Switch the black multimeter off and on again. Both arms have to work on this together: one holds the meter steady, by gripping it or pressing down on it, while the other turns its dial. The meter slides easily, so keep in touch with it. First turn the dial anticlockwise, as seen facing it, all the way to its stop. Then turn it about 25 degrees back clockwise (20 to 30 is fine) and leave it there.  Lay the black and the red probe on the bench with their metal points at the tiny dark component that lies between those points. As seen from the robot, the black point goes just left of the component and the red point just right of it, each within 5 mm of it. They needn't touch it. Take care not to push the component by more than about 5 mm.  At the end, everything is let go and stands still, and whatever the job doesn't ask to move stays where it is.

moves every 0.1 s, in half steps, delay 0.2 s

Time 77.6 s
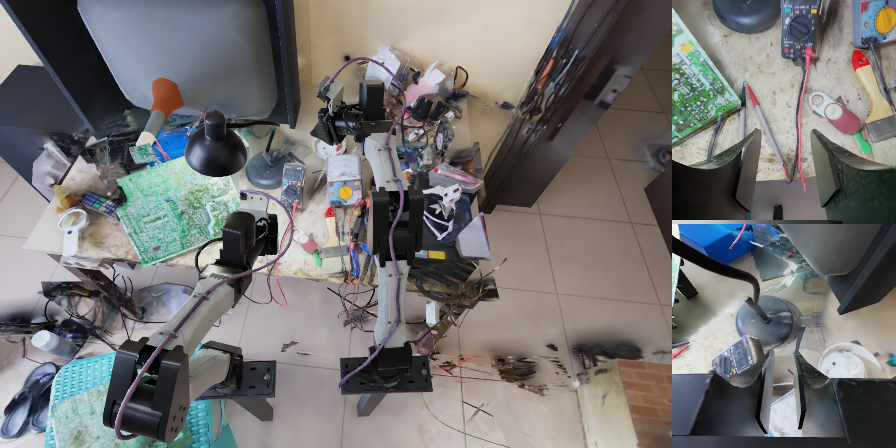C558 R484684439417530547547494588018 L456708378513545588599498486049

L492502501496496503500
L492502501496496503500
L492502501496496503500
L492500501496496503500
L492500501
L494500501
L494502499
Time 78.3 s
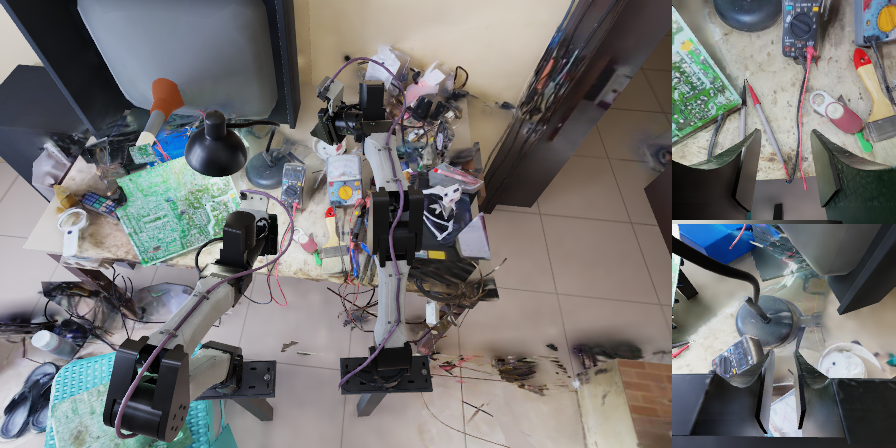C558 R484684439417530547547494588018 L456708378513546588599499486049

L494502499
L494502499
L494502499
L494500499
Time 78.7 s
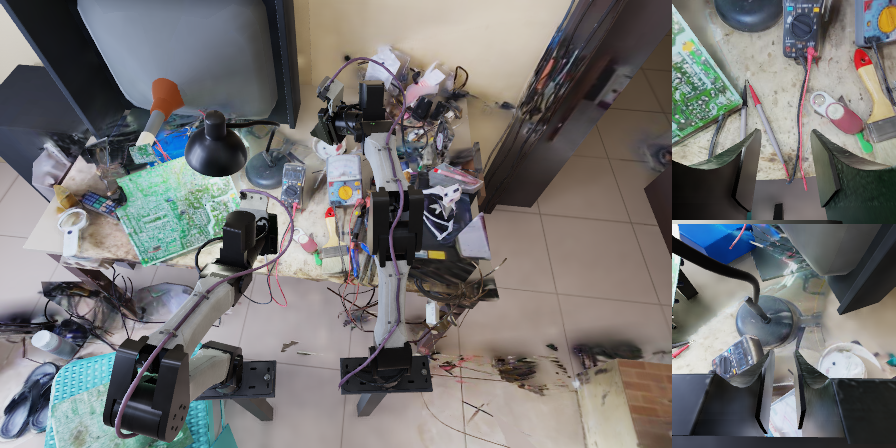C558 R484684439417530547547494588018 L456708378512546588599499486049

L496500499
L496500499
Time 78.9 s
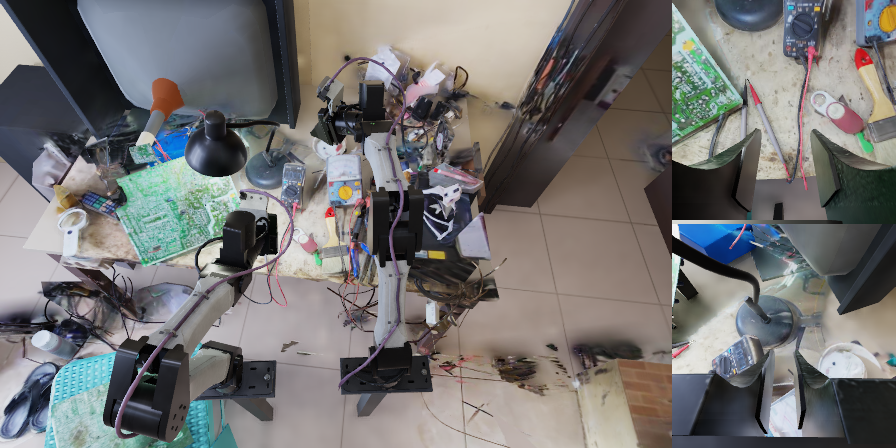C558 R484684439417530547547494588018 L456708378512546588599499487049

done
